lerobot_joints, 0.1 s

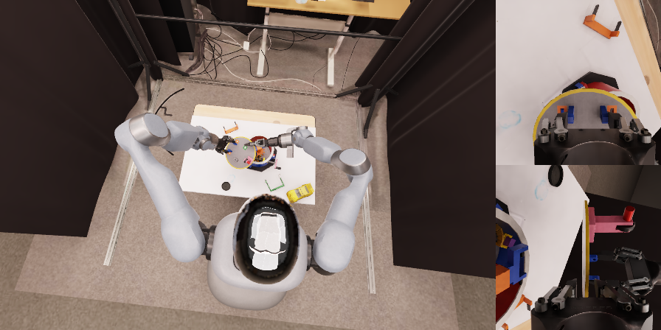R joints 16 67 -94 58 -54 27 48, 509 83 194, -6 93 -37, -34 32 88, 25. L joints -56 -60 137 -98 149 12 -1, 495 163 176, 26 -43 -87, 74 -49 46, 56. Camera -1 42 1400, 31 2 -95, 10 -99 1
{"right_j1.pos": 15.6, "right_j2.pos": 67.0, "right_j3.pos": -93.7, "right_j4.pos": 58.3, "right_j5.pos": -54.3, "right_j6.pos": 26.6, "right_j7.pos": 47.5, "right_grip.pos": 25, "left_j1.pos": -56.3, "left_j2.pos": -60.0, "left_j3.pos": 137.0, "left_j4.pos": -98.0, "left_j5.pos": 148.6, "left_j6.pos": 11.9, "left_j7.pos": -1.2, "left_grip.pos": 54}

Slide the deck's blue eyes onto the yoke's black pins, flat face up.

{"right_j1.pos": 15.4, "right_j2.pos": 67.6, "right_j3.pos": -93.7, "right_j4.pos": 57.8, "right_j5.pos": -53.9, "right_j6.pos": 26.4, "right_j7.pos": 47.1, "right_grip.pos": 25, "left_j1.pos": -56.2, "left_j2.pos": -60.0, "left_j3.pos": 137.0, "left_j4.pos": -98.0, "left_j5.pos": 148.6, "left_j6.pos": 11.9, "left_j7.pos": -1.2, "left_grip.pos": 42}
